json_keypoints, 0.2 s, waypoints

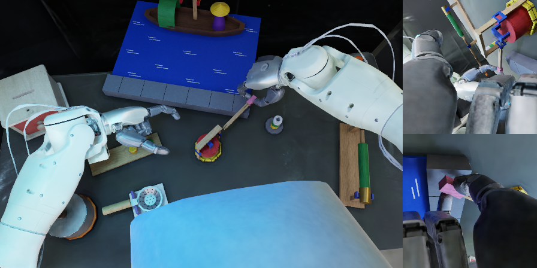R 539 -142 71, -5 5 -100, -78 -62 1, 10, tips -37 -87 193, -36 -103 193, -20 -77 98, -1 -80 91, 17 -86 81. L 426 103 134, -42 -72 -56, 91 -29 -30, 93, tips -63 48 198, -64 156 196, -20 75 101, 1 78 94, 18 84 83. Camera 173 44 791, 36 -4 -93, -11 -99 0
{"right": {"points": [544.6, -147.9, 190.3, 550.5, -132.4, 70.4, 526.8, -151.2, 70.7], "thumb": [-37.5, -87.1, 193.4], "index": [-35.7, -103.3, 193.4], "middle": [-20.2, -76.8, 98.3], "ring": [-0.6, -80.0, 91.4], "little": [16.8, -86.3, 80.9]}, "left": {"points": [476.1, 189.5, 201.6, 477.5, 87.0, 117.5, 374.9, 120.0, 151.5], "thumb": [-62.5, 47.6, 197.9], "index": [-63.8, 156.0, 196.4], "middle": [-20.3, 75.3, 100.6], "ring": [0.5, 77.8, 94.5], "little": [18.3, 83.9, 82.9]}}

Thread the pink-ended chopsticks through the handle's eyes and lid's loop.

{"right": {"points": [544.7, -148.2, 190.1, 546.5, -135.8, 70.3, 530.9, -148.2, 70.4], "index": [-35.7, -103.1, 193.3], "middle": [-20.3, -76.9, 98.3]}, "left": {"points": [476.1, 189.2, 201.7, 478.0, 86.5, 117.2, 374.0, 120.0, 151.9], "thumb": [-62.4, 48.2, 198.1], "index": [-63.7, 155.8, 196.5]}}
